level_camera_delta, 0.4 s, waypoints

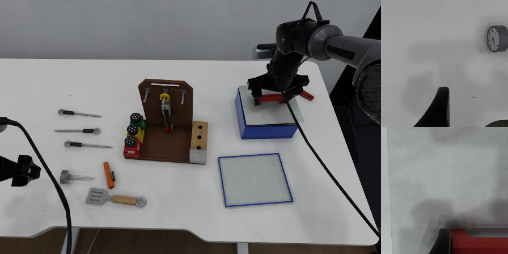R 217 532 453, 5 99 11, 100 -5 3, 72. L -353 475 215, 2 94 34, 100 -1 -4, 80. Camera 634, 0 83 56, 100 0 0

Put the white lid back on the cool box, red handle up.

R502509500501500501459 L500500500500500501501
